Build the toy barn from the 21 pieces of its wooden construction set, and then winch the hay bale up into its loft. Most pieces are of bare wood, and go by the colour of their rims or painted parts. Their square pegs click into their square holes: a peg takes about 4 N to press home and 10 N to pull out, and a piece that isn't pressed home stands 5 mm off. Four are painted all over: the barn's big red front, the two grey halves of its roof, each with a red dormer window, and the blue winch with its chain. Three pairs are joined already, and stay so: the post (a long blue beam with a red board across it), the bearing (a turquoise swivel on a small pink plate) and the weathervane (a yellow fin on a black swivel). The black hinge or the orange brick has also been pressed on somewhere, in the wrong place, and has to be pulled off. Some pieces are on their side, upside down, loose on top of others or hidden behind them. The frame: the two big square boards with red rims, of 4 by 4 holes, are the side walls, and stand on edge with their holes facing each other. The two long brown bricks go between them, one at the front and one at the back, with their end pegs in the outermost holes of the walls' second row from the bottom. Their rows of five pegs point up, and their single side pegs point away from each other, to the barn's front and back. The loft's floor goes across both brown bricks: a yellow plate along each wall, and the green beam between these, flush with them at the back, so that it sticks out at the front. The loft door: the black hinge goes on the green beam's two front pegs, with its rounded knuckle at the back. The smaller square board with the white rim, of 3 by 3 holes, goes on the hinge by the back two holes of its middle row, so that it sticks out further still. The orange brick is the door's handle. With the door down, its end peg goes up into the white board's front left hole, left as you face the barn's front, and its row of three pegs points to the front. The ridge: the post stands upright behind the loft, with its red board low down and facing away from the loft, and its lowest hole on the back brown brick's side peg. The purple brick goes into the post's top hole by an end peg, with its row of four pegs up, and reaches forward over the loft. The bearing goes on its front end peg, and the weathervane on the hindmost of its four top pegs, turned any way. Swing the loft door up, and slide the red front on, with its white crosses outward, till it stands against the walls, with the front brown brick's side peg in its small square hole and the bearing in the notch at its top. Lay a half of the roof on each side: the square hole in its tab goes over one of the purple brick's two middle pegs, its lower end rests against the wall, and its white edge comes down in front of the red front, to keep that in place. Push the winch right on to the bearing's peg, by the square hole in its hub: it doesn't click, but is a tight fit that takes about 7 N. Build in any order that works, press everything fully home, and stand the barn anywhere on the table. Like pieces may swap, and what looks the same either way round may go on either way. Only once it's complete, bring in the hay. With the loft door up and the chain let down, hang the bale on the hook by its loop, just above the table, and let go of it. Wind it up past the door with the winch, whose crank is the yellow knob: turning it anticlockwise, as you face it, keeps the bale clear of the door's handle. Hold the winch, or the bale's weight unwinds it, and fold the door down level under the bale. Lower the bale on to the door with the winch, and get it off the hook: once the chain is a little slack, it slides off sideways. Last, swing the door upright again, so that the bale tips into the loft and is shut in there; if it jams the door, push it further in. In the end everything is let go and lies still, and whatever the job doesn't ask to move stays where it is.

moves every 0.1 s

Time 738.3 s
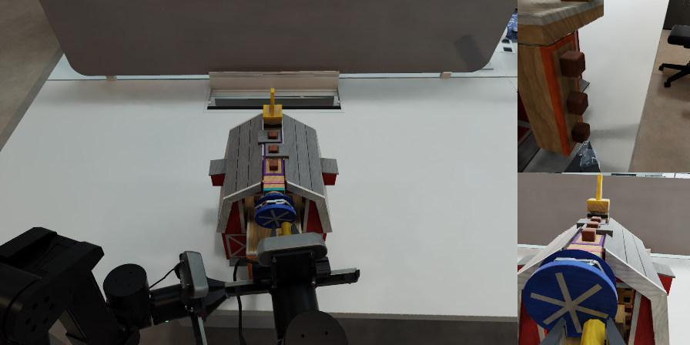C550 R504618324489499599599497511025 L488664319596511527528499404000

R501508487498499497500
R501509490498499497500
R502510491499500496500
R501510491499500496500
R501508491499500497500
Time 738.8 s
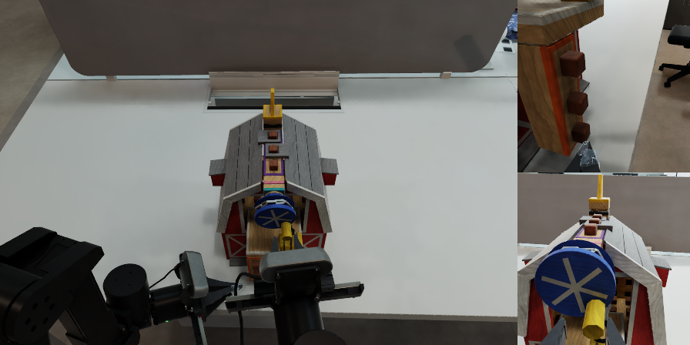C550 R505619319488499599599499512025 L488664319596511527528499404000

R502508492499500497500
R501508492499499496500
R501508491499499496500
R501507493499500496500
R501507497499500496500
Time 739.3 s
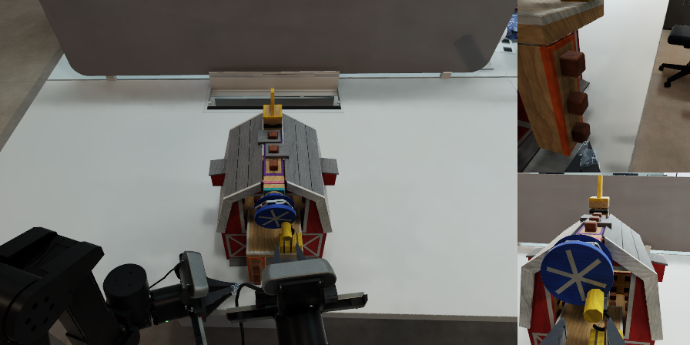C550 R505619316488499599599499512025 L488664319596511527528499404000

R500507499499500496500
R500508499499499496500
R500508499499499496500
R499508499499499496500
R499506499499499497500
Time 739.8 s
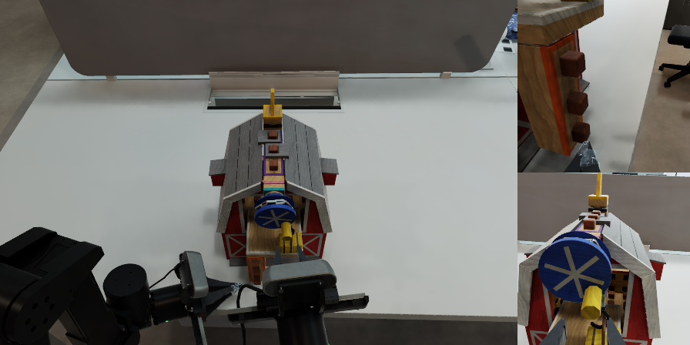C550 R505619316488500599599497512025 L488664319596511527528499404000

R499505500
R499503500
R499502500
hold
hold
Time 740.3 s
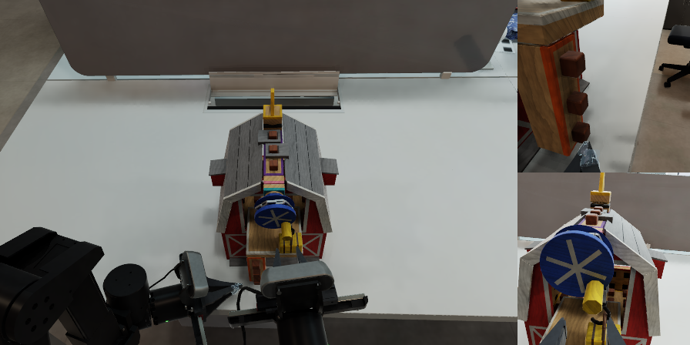C550 R505620316487500599599496513025 L488664319596511527528499404000

hold
hold
R508493499500500500476 L492495510500497501540
R515486498501499500476 L485489519500494502540
R521483497501498501490 L478487523499491502540
R524485497500498500500 L474489521497491503528
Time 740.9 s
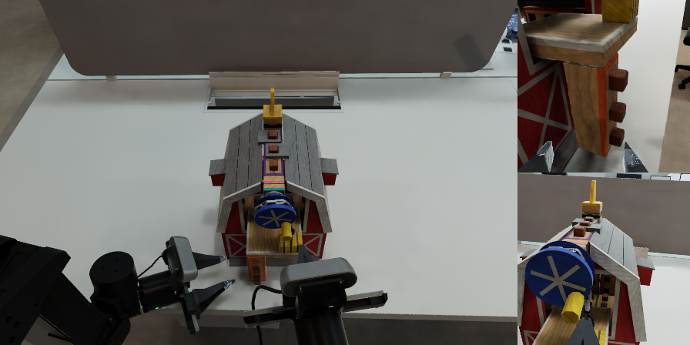C550 R511616314485499599599496515000 L481659326593512536536501407050

R523487497499498499500 L473489520497491503515
R517496501498494499500 L473488516497492503505
R513505506497491499500 L472488513496492503500
R510509508496489500500 L470486513496491502500
R505506504497492501500 L480492508497494502500
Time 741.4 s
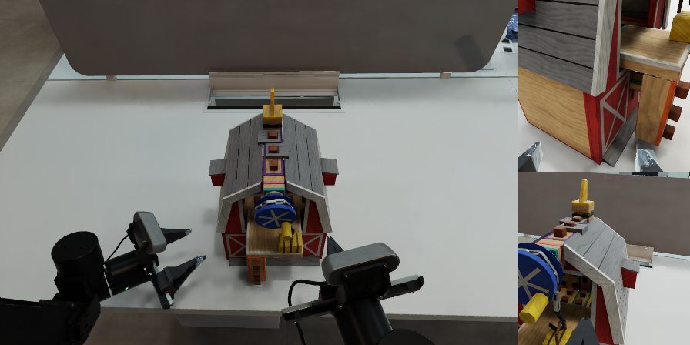C550 R519615316476503597597496525000 L467651335586516549550500413059

R499509505497492501500 L480491504497495502500
R496514509496491501500 L474487503497493502500
R496516512494490502500 L468483505498491502500
R496510507496493502500 L480490503497494501500
R496511505496493502500 L481490498497495501500
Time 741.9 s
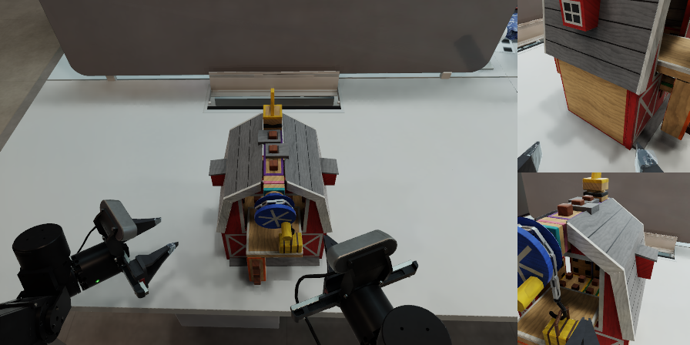C550 R519621320464509593593499537000 L456644337579520558559500420059

R498514506494492503500 L475485495497493501500
R498516508493491503500 L469481495497491501500
R498511504495494502500 L480489496497494501500
R498511503495494503500 L482490492496494501500
R500512504494494504500 L478486487496492501500
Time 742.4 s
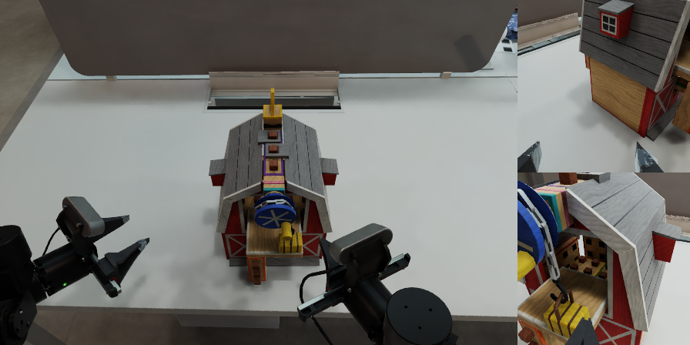C550 R518628323453517587588506547000 L444637334570523568569500428059

R501515504492493504500 L473481485497491501500
R500509502495494503500 L483490489497494500500
R499510501494494503500 L486491485497494500500
R500511502494495504500 L485488479497492500500
R500512502493495504500 L484486478497492500500
